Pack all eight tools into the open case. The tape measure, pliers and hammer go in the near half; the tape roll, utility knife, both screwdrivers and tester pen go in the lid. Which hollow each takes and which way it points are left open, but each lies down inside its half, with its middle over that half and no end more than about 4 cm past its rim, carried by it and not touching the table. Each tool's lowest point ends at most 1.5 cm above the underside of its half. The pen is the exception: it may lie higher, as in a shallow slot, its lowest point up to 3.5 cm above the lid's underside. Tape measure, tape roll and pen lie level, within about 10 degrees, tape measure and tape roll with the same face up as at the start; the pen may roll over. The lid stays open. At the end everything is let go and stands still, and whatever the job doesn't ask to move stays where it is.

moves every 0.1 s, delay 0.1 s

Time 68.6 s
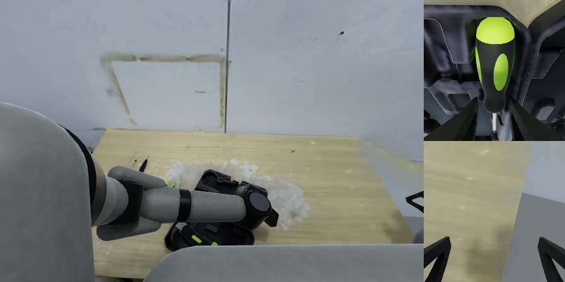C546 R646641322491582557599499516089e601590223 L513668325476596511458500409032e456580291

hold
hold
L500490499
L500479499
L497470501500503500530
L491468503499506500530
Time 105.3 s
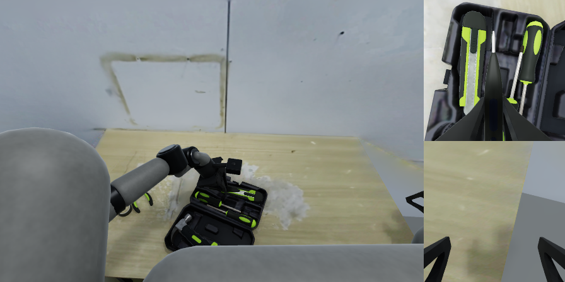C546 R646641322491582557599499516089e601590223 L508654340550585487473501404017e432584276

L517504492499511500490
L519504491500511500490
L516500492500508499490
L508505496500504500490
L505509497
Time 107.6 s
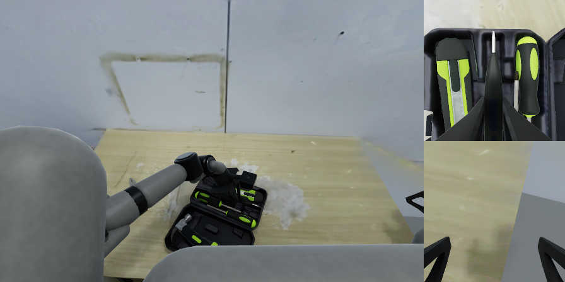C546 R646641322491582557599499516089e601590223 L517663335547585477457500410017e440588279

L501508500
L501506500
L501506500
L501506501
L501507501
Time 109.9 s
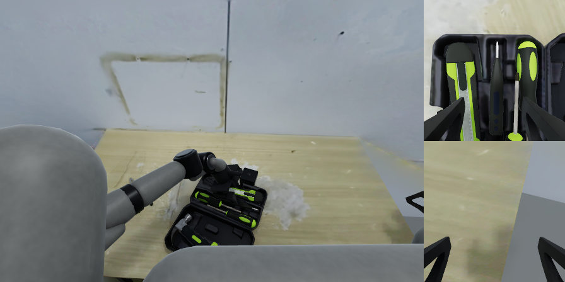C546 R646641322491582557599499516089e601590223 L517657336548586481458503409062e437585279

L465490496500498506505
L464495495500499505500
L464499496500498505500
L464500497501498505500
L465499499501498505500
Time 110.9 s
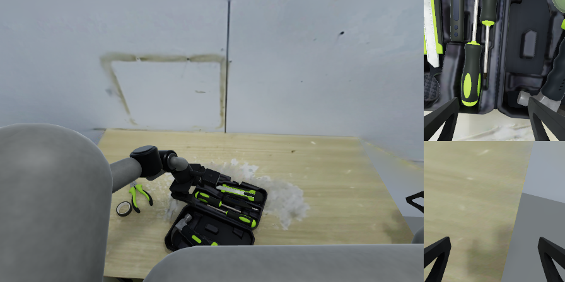C546 R646641322491582557599499516089e601590223 L483654334533594487464499407070e419570272

L465498500502498504500
L466498500502498504500
L466498500502497504500
L467498500502498504500
L466498500501498504500
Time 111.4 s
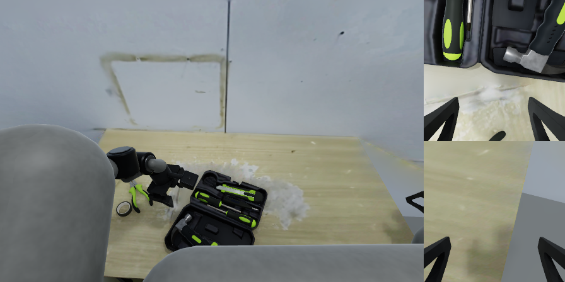C546 R646641322491582557599499516089e601590223 L465654333525596491468500405070e413563268

L465498500501498504500
L464498500502497504500e492490491
L462499500502497505500e493491491
L464502497501497505500
L468503494500498504500
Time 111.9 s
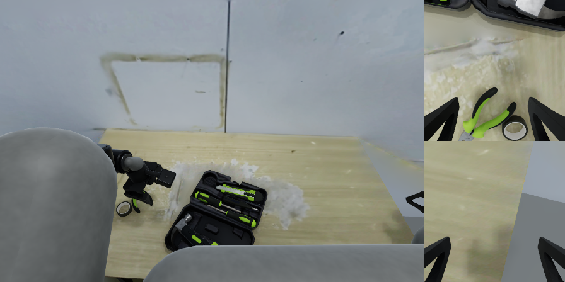C546 R646641322491582557599499516089e601590223 L447652335517598496472501404070e410556264

L466502497501498504500
L461501499501497505500
L463501499501497505500
L465501498501498504500
L478501498
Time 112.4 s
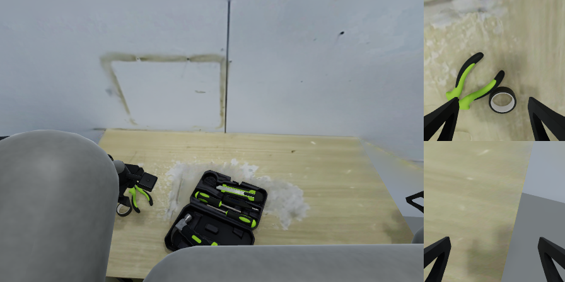C546 R646641322491582557599499516089e601590223 L431653334510599498475500403070e408552262

L480503499500499503500
L481505500501499503500
L479505499501498503500
L488504498
L492506499
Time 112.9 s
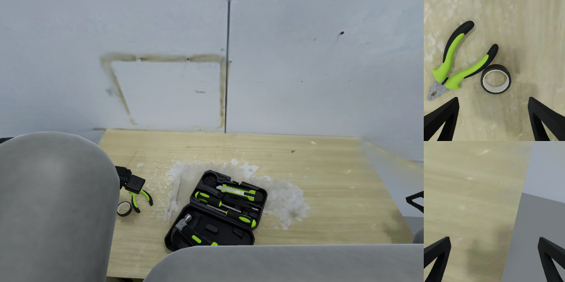C546 R646641322491582557599499516089e601590223 L422654334505600499477500403070e407551262

L492508501
L493509500
L497509500
L498507500
L499507500
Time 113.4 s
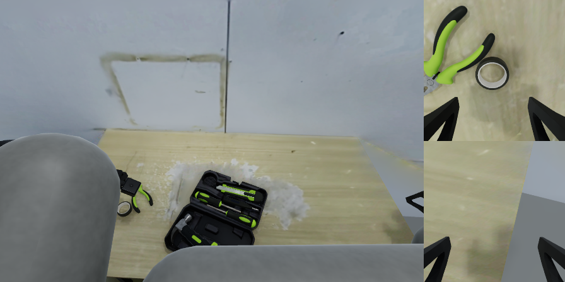C546 R646641322491582557599499516089e601590223 L418657333505600499477500403070e408553262

L500508501
L501508501
L501505500
L501502500
hold
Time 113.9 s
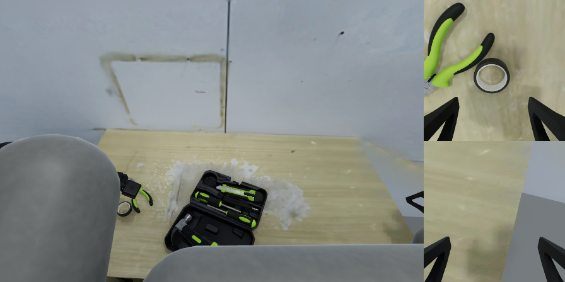C546 R646641322491582557599499516089e601590223 L418660333505600499477500403070e408556262

hold
L501508500500499500500
L500516500500498500500
L502521499500497500500
L502520499500497500500
L501512500
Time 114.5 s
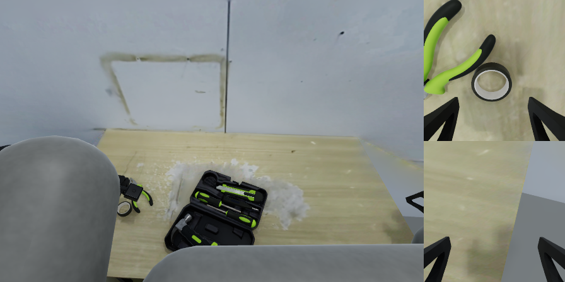C546 R646641322491582557599499516089e601590223 L418665333505600499479500402070e409560263

L500510501
L499510501
L501510500
L501509500
L501508501
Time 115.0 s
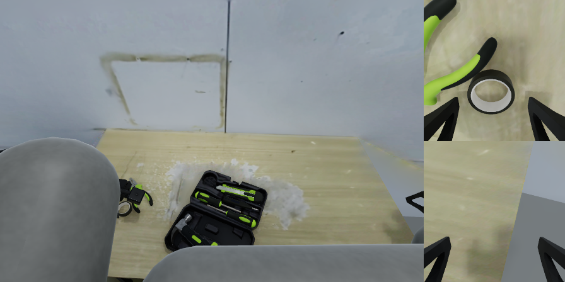C546 R646641322491582557599499516089e601590223 L417670333504600499480500402070e411564263

L500506501
L502506500
L501505500
L501503501500499499485
L501501502500499499485
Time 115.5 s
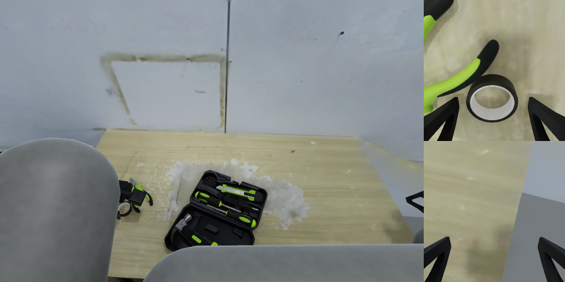C546 R646641322491582557599499516089e601590223 L418673334504600499481500402067e412566264

L501500502500499500460
L501500500500500500460
L501500500500500500460
L501500500500500500460
L501500500500500500460
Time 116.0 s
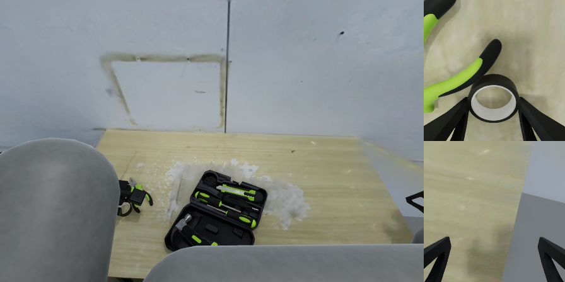C546 R646641322491582557599499516089e601590223 L417673334504600499481500402050e412566264

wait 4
L499489500
L499478500
L501469500
L500464502
L509467503499502499490
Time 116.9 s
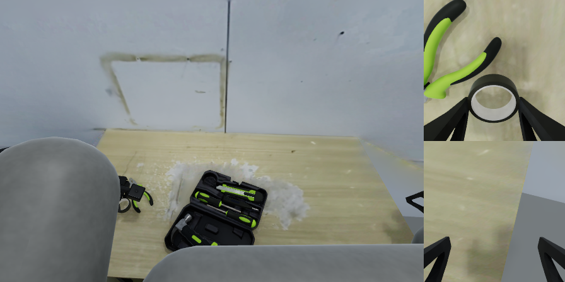C546 R646641322491582557599499516089e601590223 L419665335505600501481502402050e410561263

L517471504498503498490
L527482507498503497490
L533489509498503497490
L536496509498503497490
L539499509499504496490
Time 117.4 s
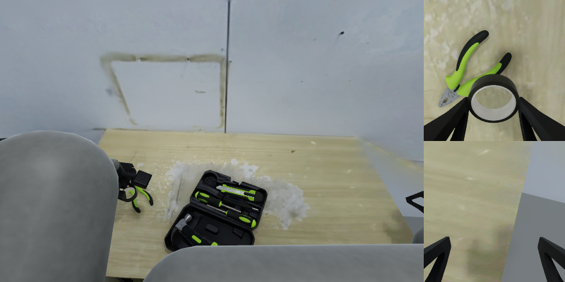C546 R646641322491582557599499516089e601590223 L428655338508600499478501403050e409556264

L537500510499504497490
L536500510498504497490
L538499512499504497490
L537499512499504497490
L536500510498504498490
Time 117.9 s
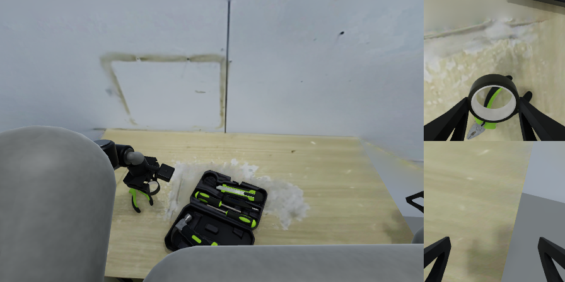C546 R646641322491582557599499516089e601590223 L447654344514599498472502404050e413563268

L536500511498504498490
L535500511499503498490
L535500511499503498490
L535500510498504498490
L535500511498504497490
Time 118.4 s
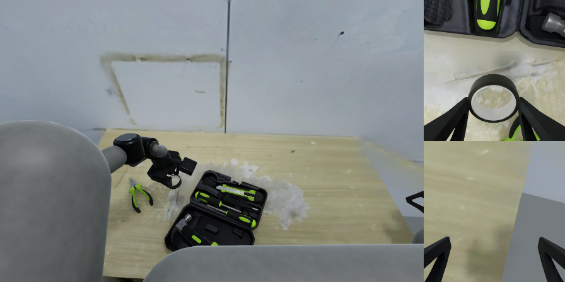C546 R646641322491582557599499516089e601590223 L464654349517598495466501406050e420570275

L535500511498504497490
L535500510498504498490
L537499510499504498490
L537499510499504498490
L522499506499503499490
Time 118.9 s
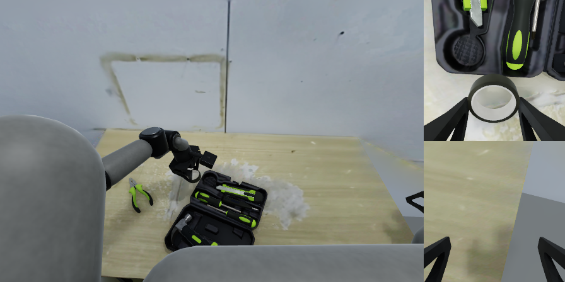C546 R646641322491582557599499516089e601590223 L481655355521597493462501408050e429576281

L518502505498503499490
L518505505498503499490
L521505505499503499490
L516500503499503499490
L508504502
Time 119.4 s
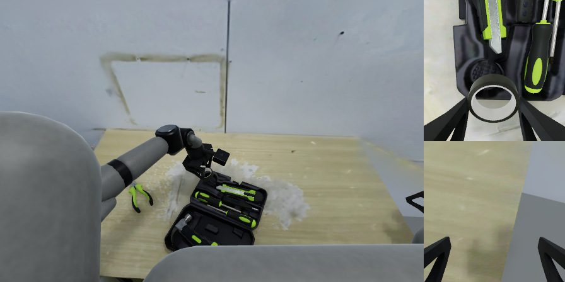C546 R646641322491582557599499516089e601590223 L491656358523597491459501409050e437578286

L505509500
L505510500
L507507501
L505506500
L503507500
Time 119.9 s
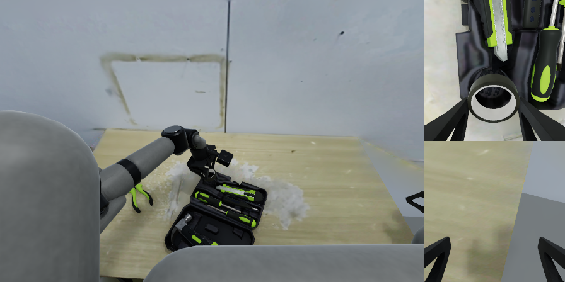C546 R646641322491582557599499516089e601590223 L493659359522597489458500409050e441580288

L501508500
L501508500
L501504500
hold
hold
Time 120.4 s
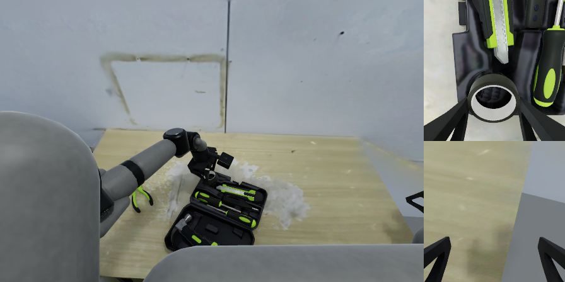C546 R646641322491582557599499516089e601590223 L493662358522597489458499409050e442580288

hold
L501503502
L501506503
L500505501
L500504500
L500504500
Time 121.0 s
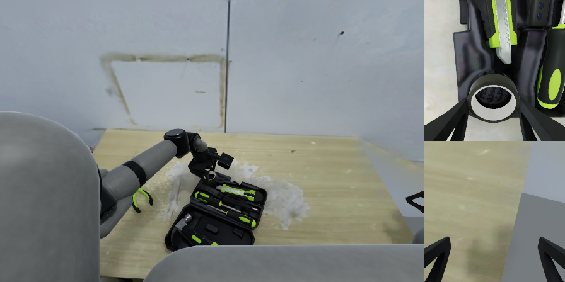C546 R646641322491582557599499516089e601590223 L493663359522597489457500409050e444581289

L500507500
L500508499
L500507499
L499505500
L498503501
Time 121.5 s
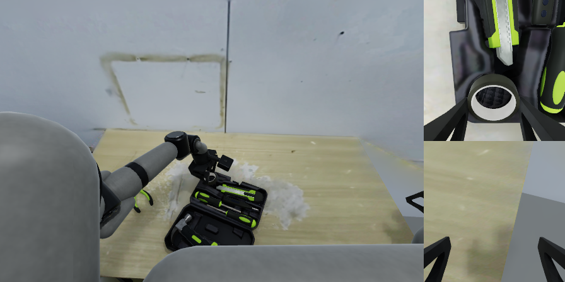C546 R646641322491582557599499516089e601590223 L493666359522597489457500410050e445582289

L497502501
L497502501
L497502502
L497503502
L498503501501500501490
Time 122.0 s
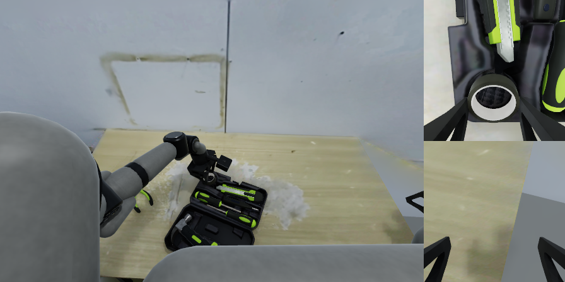C546 R646641322491582557599499516089e601590223 L492667360523597489457500410050e445582289

L498503500502500503490
L499503501502500504490
L498503500502499505490
L498503500502499505490
L499503500503500505490
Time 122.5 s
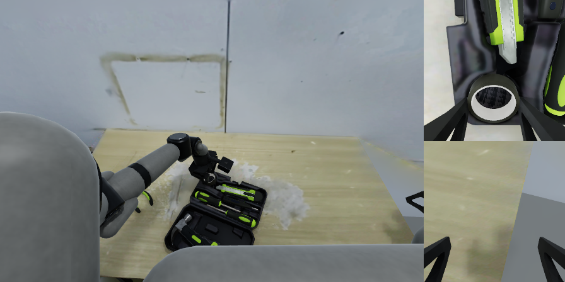C546 R646641322491582557599499516089e601590223 L493668360518598491458500409050e446582289

L498502500502500503490
L498501500
hold
hold
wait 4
L499501500500500500514
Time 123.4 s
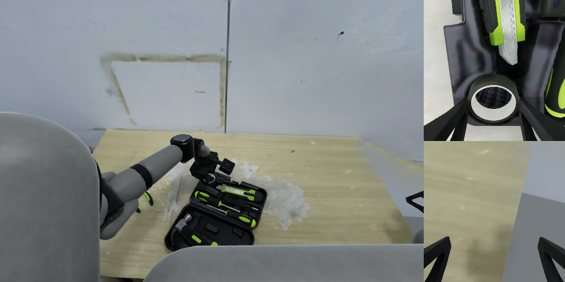C546 R646641322491582557599499516089e601590223 L493669360515599494457501410050e446582289

L499501500500500500512
L499501500499500500511
hold
L502500499
L502500499
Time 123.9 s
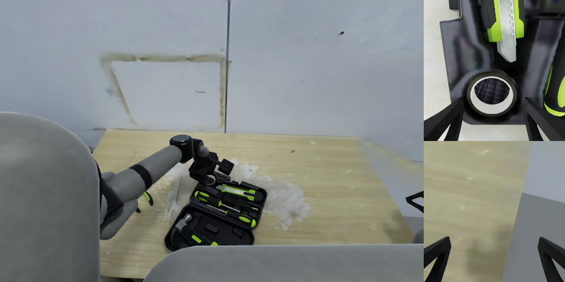C546 R646641322491582557599499516089e601590223 L492669360515599494458500409060e446582289

hold
L502489500
L501478500
L498471500500496500511
L494471500500493500511
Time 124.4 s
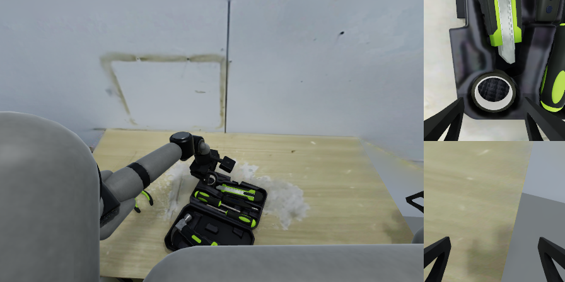C546 R646641322491582557599499516089e601590223 L493664360516599494458501409062e444581288

L489478497499487499507
L487484496498483498500
L484490495498481498500
L483495493498480498500
L482497494498480498500
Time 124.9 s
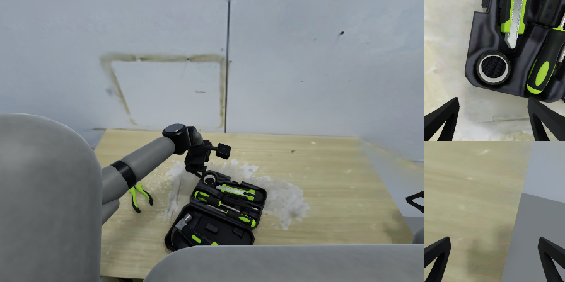C546 R646641322491582557599499516089e601590223 L488654360519598498483501401070e436579284

L483497496499481497500
L482498497500481497500
L481500496501480497500
L482502495500480497500
L483503494500480497500
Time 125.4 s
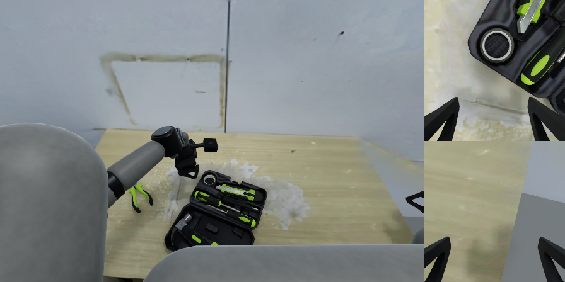C546 R646641322491582557599499516089e601590223 L479652359523597505518501402070e432582278

L483502495501480497500
L483501495501481498500
L483502495500481498500
L484501495500481497500
L483501496501480497500
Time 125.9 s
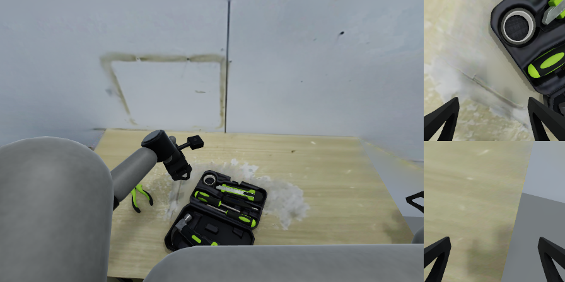C546 R646641322491582557599499516089e601590223 L469653357523596515551501414070e431587272

L485502495501480497500
L487503494501481497500
L487502495502481497500
L486501495502481498500
L487502495501480498500
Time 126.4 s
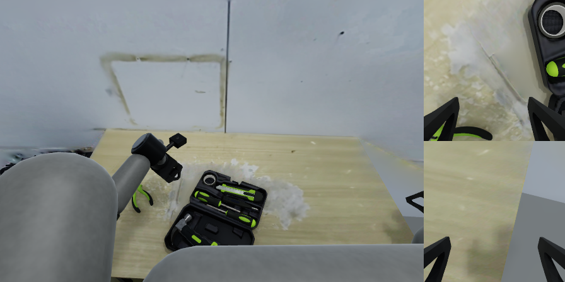C546 R646641322491582557599499516089e601590223 L459653356519595526577502437070e434595265

L488502495502480497500
L487501497502481497500
L486501496502481498500
L485500497502480499500
L484500497503480500500
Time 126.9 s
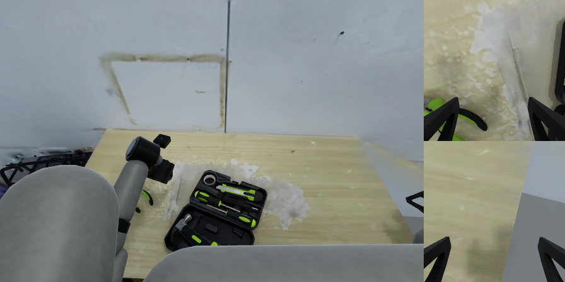C546 R646641322491582557599499516089e601590223 L451653355512593534594500467070e444603260

L485501496503481499500
L484501496502480499500
L483500496502480499500
L484499497503480500500
L484501496503480500500
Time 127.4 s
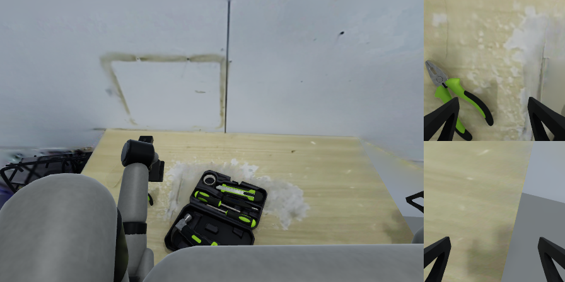C546 R646641322491582557599499516089e601590223 L442653354499591541600501501070e459609259

L485501497502480499500
L484500497502480500500
L483500498503480501500
L485502498503481500500
L485505498502480500500
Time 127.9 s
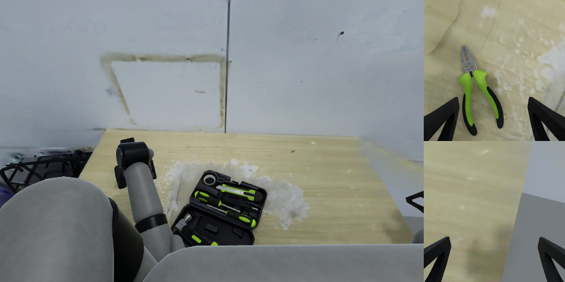C546 R646641322491582557599499516089e601590223 L432653352483589542593501536070e477609263

L486506498502481501500
L495501502502489500500
L498503502501496499500
L494507500
L492508499500498501500
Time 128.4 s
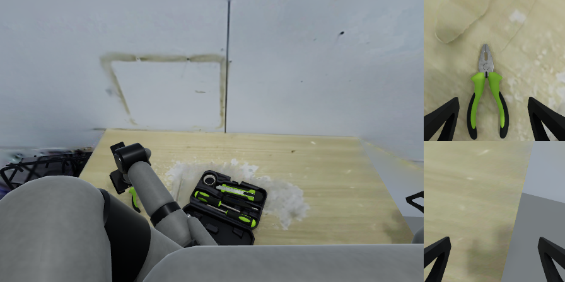C546 R646641322491582557599499516089e601590223 L427655351475588539584500554070e488605270

L495506500
L497504502
L499505502
L500506502
L500506502
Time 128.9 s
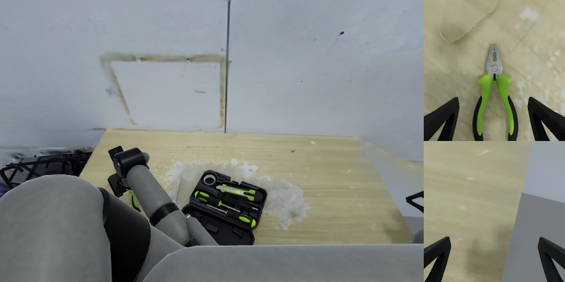C546 R646641322491582557599499516089e601590223 L425659350473588539583501555070e488605270

L500503501
hold
hold
hold
hold
hold
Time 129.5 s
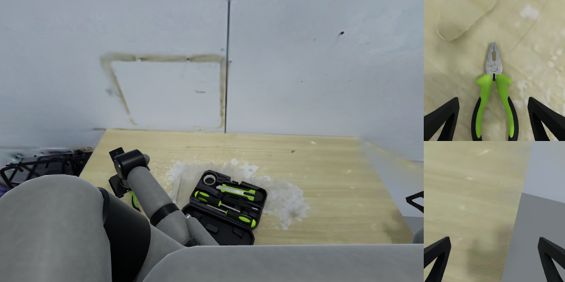C546 R646641322491582557599499516089e601590223 L425660350474588539583501555070e488605271

L500508502
L499516502
L501522500500499499500
L500522500
L501519501
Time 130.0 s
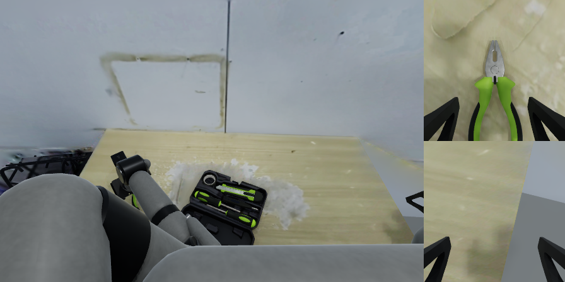C546 R646641322491582557599499516089e601590223 L425666351473588539583501556070e488604271

L501517502
L501513501
L500511501
L500508500
L500506500
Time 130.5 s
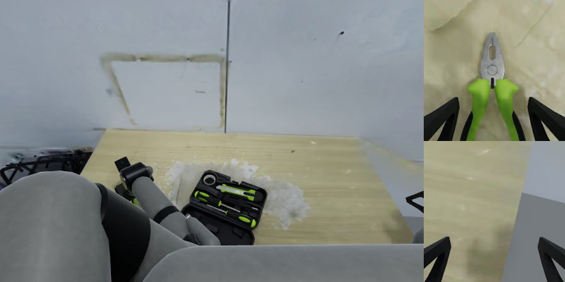C546 R646641322491582557599499516089e601590223 L425673351474588539583500556070e488604272

L499503500499500500460e495502498
L499502499499499500460e495503497
L498500499499500501460
L501502499499501500460
L501502499500501500460
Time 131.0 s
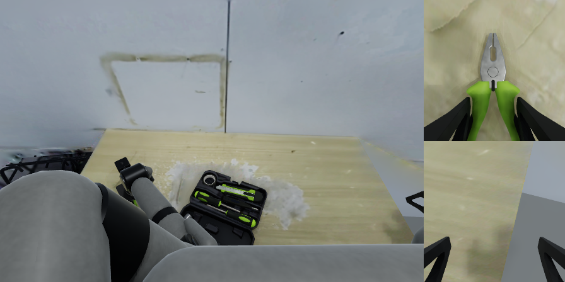C546 R646641322491582557599499516089e601590223 L425674352473588539582500557047e486604272

L501501499500500500460
L501501500500500500460
L501490499
L500479499
L499469500500502500490
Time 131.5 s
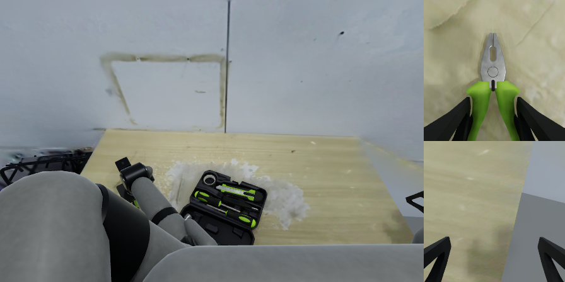C546 R646641322491582557599499516089e601590223 L425673351473589538582501557047e486605271

L499464502501504500490
L503467502502511501490
L503474496501516502490
L508484489499519501490
L508487486499519502490
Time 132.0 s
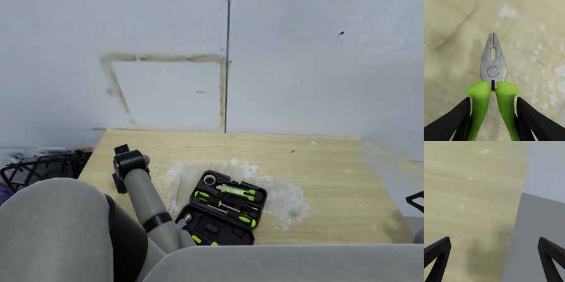C546 R646641322491582557599499516089e601590223 L429658351482588544591499541047e480609264

L513489488500520502490
L517492488500520501490
L519496489500520501490
L519498489500520501490
L520498489500521500490
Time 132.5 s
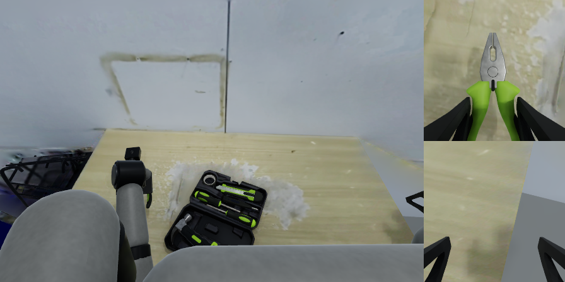C546 R646641322491582557599499516089e601590223 L438655345496589546600501508047e463612248

L521498490501521500490
L520497490501521501490
L522497490501521500490
L522498490501521500490
L522498490501521500490
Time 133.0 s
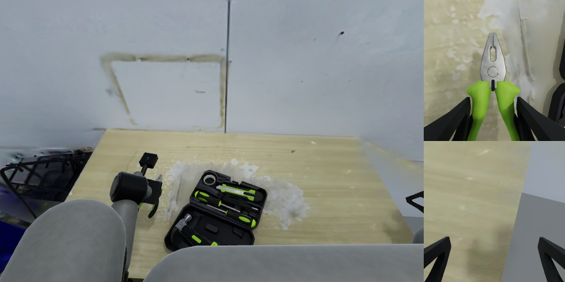C546 R646641322491582557599499516089e601590223 L448655339512589544596500473047e449609237

L523498489501521500490
L522497489501520500490
L523497489500521500490
L524497490500521500490
L523497490501521500490
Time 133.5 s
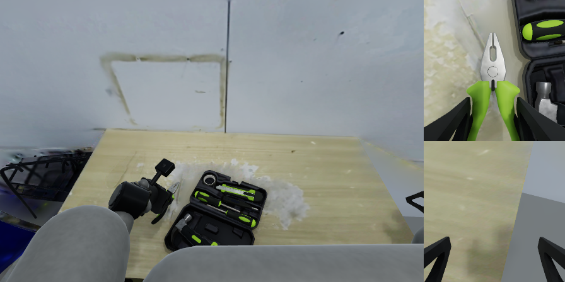C546 R646641322491582557599499516089e601590223 L459655333526589537581501442047e438604232

L523497490501521499490
L523497489500521499490
L524498488500521500490
L524497489501521500490
L522496491501521500490
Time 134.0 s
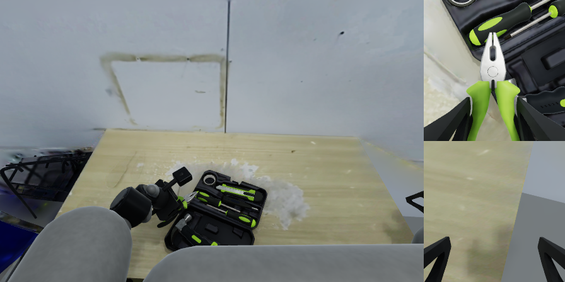C546 R646641322491582557599499516089e601590223 L471656327539589525556499417047e428597233

L520495492501521500490
L520496492502521501490e482483516
L519497492502521501490e483483518
L518497492501520501490
L517497493501520501490
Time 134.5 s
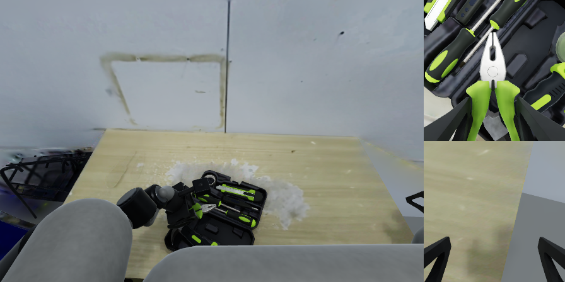C546 R646641322491582557599499516089e601590223 L483655320546588510522499403047e421591239

L518497493501521501490
L519497493501521501490
L519497493502520501490e496491521
L519498494502520500490e498492521
L517498495502520501490
